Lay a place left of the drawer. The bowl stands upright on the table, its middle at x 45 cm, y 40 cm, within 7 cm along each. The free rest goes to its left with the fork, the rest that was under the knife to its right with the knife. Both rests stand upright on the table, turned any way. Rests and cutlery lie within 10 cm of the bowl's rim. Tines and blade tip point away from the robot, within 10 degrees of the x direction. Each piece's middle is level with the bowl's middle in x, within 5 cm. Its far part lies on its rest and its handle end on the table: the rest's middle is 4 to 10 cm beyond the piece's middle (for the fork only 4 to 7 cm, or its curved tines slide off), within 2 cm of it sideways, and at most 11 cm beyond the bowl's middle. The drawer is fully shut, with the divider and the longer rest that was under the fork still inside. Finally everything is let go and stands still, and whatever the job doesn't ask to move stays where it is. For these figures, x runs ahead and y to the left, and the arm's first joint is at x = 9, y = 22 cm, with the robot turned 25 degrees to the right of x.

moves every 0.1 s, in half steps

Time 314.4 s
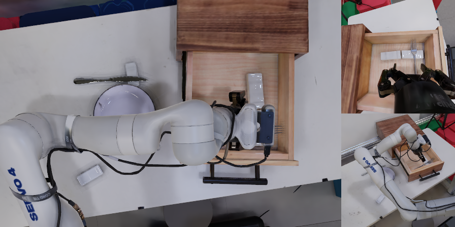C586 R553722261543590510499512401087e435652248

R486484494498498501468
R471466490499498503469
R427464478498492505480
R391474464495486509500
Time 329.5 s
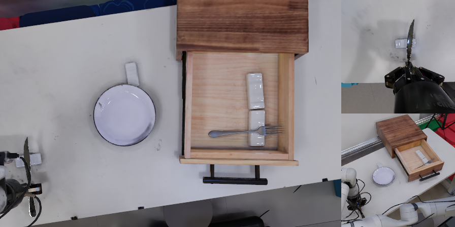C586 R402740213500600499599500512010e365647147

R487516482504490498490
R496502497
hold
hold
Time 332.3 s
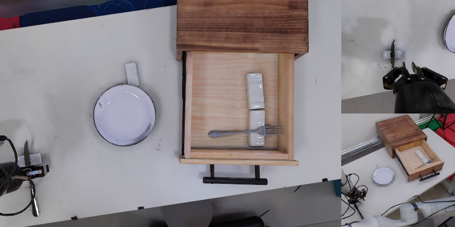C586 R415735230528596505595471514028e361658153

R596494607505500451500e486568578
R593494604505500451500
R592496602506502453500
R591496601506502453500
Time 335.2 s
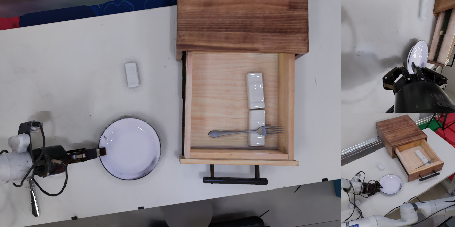C586 R453741239570571511570429510028e360662155

R504504498
hold
hold
R499502498500500500471
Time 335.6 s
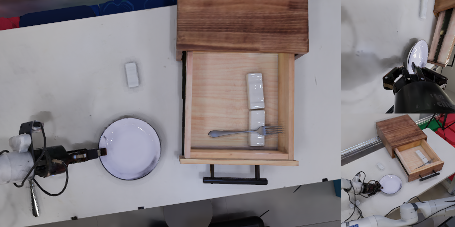C586 R453741239570571511570429510022e360662155

R500502500500500500471
R500500500500500500484
hold
R500500500500500500495
R500500500500500500495
R496478495500498500495
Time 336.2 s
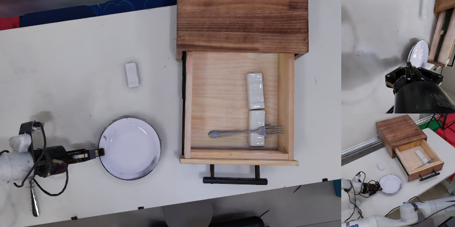C586 R453741238570571511570429510005e360661154

R490456494
R448452470500488500495
R407462450500480500495
R377476435501474502495
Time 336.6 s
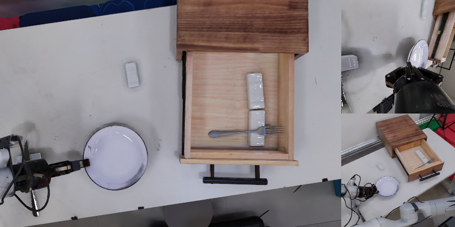C586 R441735230569571515569429517005e363654139

R373484435503472501495e543452359
R387502441503474501495e540468385
R401516448501478502495
R440524467500486500495
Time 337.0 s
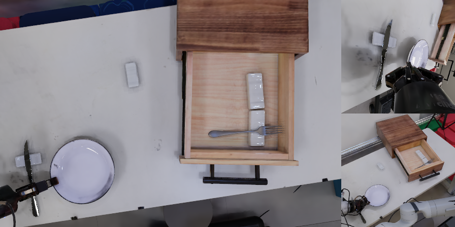C586 R420737218565571526566430526005e370649119

R469528486500490500495
R489524496
R497518499
R501508502
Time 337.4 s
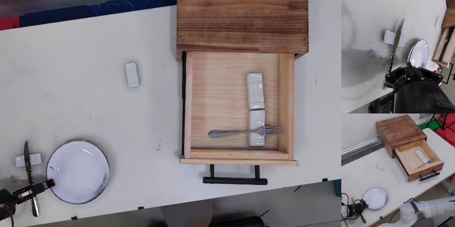C586 R418741217564571528565430529005e370650116

hold
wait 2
R502500499502500499514
R502500499502500499514
R500498500500500500511
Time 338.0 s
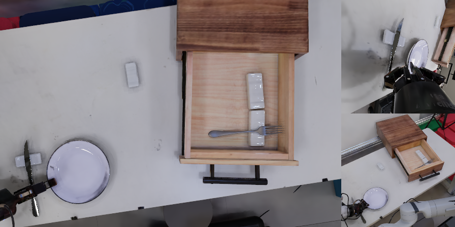C586 R418741217565571529565429528017e370651116

hold
hold
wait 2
R487482495
R475464494
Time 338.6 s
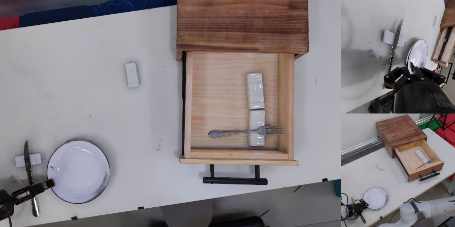C586 R416739216565571528565429528018e370650117

R499450525500500504500
R529446555497502508500
R549462565495506513500
R555484562493508519500
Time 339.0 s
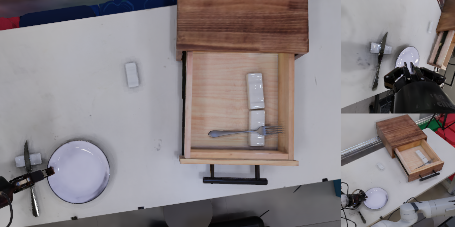C586 R422729228559576527570435529018e371642125

R556498560493510519500
R553504559493510519500
R552510557493508517500
R549512556493508517500
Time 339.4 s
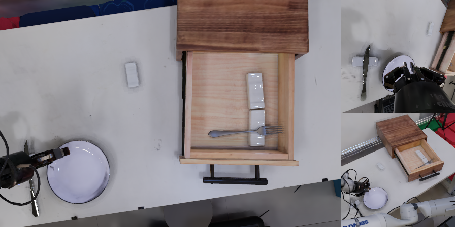C586 R432728241550584521580446527018e373632144

R548514554493508517500e533442609
R546514553493506517500e543440608
R543514552491504518500
R544514554492506520500
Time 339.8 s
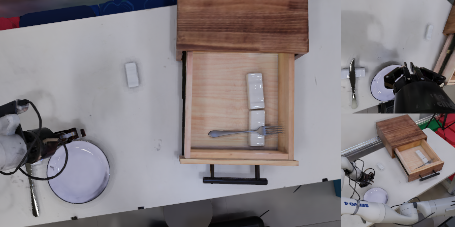C586 R442729253541590516586457525018e381621166

R547514560492508520500
R549514565493508521500
R557516572492508524500
R562514579491508527500
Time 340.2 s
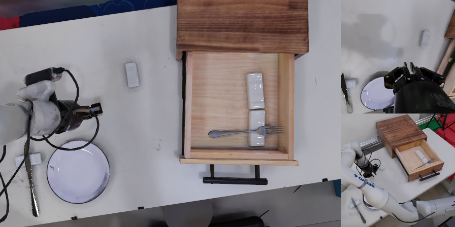C586 R453730269528596511593471523018e401610190

R569516587490510529500
R575518590489510532500
R576518588490510529500
R570518581491510527500e651530616
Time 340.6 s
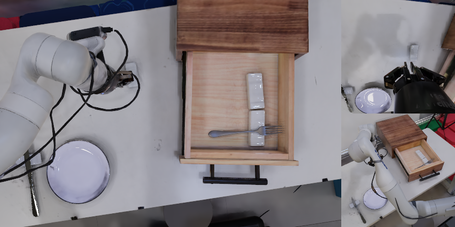C586 R467731288509600504598491519018e431607215

R555516562493508521500e612536586
R543516544494506516500
R522512518495504509500
R510508502
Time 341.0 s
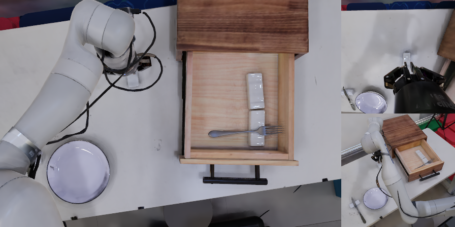C586 R474733296500600500599500515018e447612226

hold
hold
hold
R500500500500500500538
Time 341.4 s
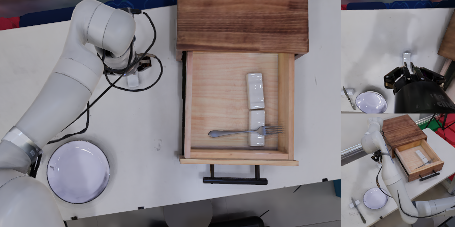C586 R474733296500600500599500515024e447613227

R500500500500500500538
R500514500500500500524
R498528501500500500506
R496546497
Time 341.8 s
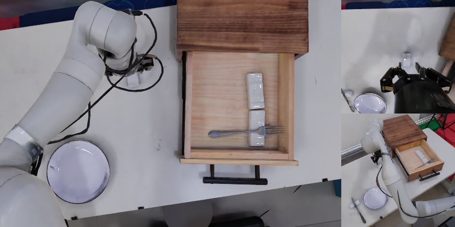C586 R474737296500600501599500515055e447614227

R494556496
R496548495
R496536497
R498524501
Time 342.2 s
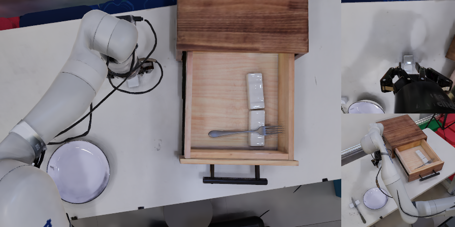C586 R474745296500600500599500515055e447616230

R497518499
R499510498
R499504498
Re488502499
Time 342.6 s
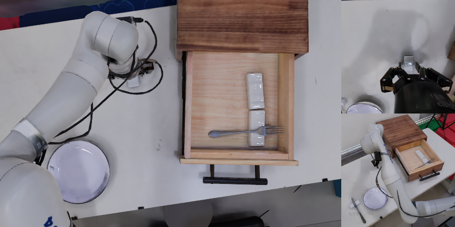C586 R474747296499600500599501515055e447617230

Re488502499
hold
hold
hold
hold
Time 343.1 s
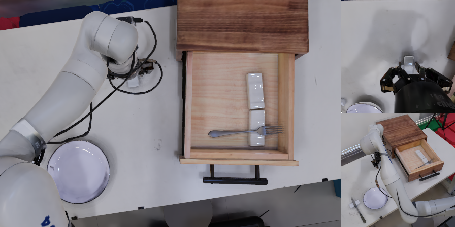C586 R474747296500600500599500515055e446617231

R499500498500502500460
R499500498500502500460
R500500500500500500460
R501498502502500499469
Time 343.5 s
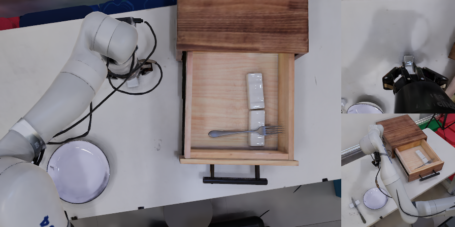C586 R474747296500600500599500515032e446617230

R501498502502500499468
R500498500500500500468
R498480496500506500490
R499460494500512500490
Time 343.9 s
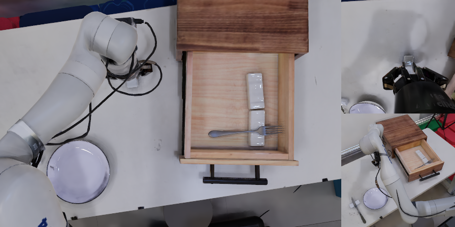C586 R474745295499600500599501511032e444616229

R497454461502540499490
R495460429502564499490
R491474409499574498490
R491484407501576497490
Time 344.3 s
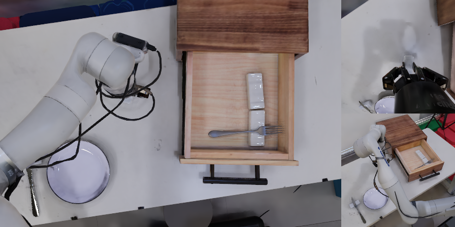C586 R472739280499600500594501465032e435610220

R491492398501580497490e409490446
R491492393501584497490e408500447
R490496396501582497490
R490500396501582497490
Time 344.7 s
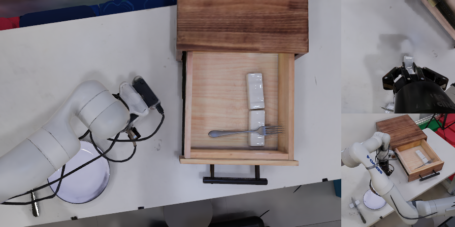C586 R470739258499600500556500417032e419610211

R493512408501576497490
R494522419501568497490
R496530451501542497490
R500530478502522499490
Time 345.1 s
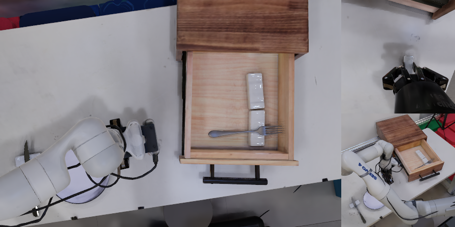C586 R469743245500600500518500402032e409613207

R501524493500510500490
R500520496e492518515
R500512500e491514509
R500506496
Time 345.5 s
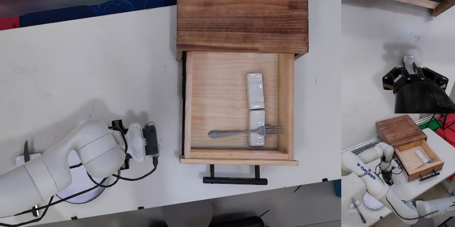C586 R469747244500600500515500401032e408615209

hold
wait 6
R501498502500500500514
R501498502500500500514
R500500500500500500512
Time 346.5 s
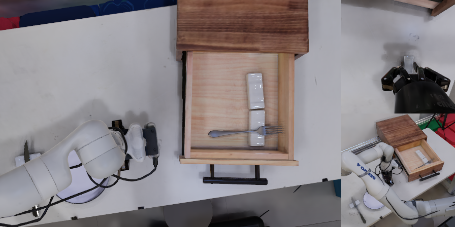C586 R469747244500600500515500401043e408615208

hold
hold
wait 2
R500480500500498500500
R500460500500494500500
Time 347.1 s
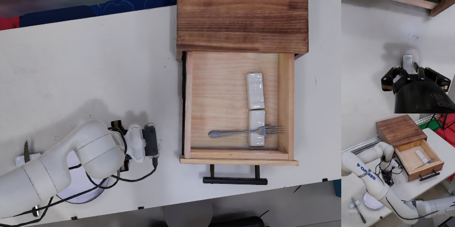C586 R469744243500600499517499401045e407615206

R469442491502468499500
R438434477502446499500
R410454466502436499500
R396476459502432499500
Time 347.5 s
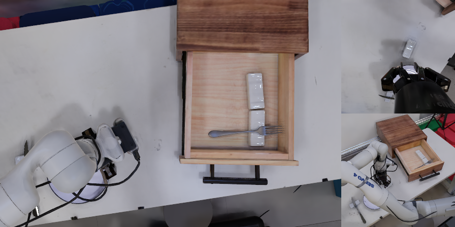C586 R454735238499600500554500416045e397613191

R389490454502432499500
R391492457504432498500e409552399
R393494458503434496500e414560400
R395496457501434497500
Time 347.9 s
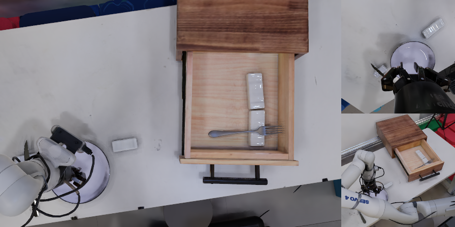C586 R430734228499600499588500453045e382621170

R400496459501436497500
R403494465504438498500e458544398
R406494466504440498500
R408494467504442498500
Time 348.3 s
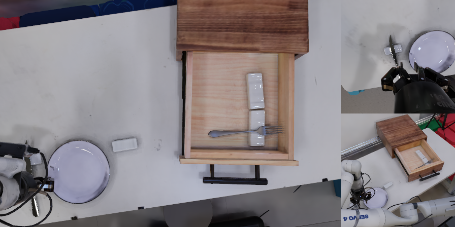C586 R410734219500600499600500497045e374628152

R428492475504458498500
R447492481503472501500
R474496492501486502500
R492498497
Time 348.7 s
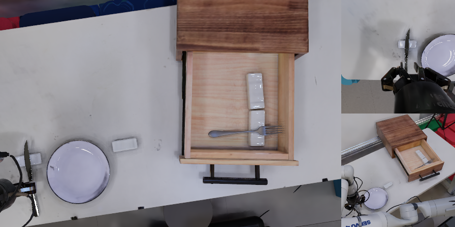C586 R401733216500600500599500514045e374630143

hold
hold
R498514501500500500489
R496528502500500500489
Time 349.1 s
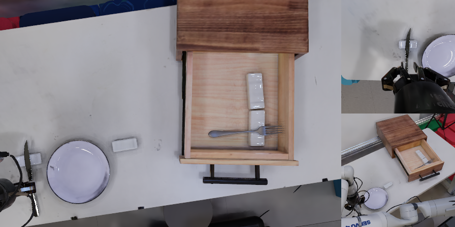C586 R400735216499600500599501515038e374630143

R498544501499500498493
R500554500
R502546499
R504534500
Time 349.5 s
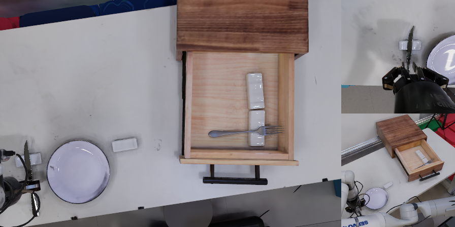C586 R400744216500600500599500515034e371634144

R503522501
R503518501
R501510502
hold
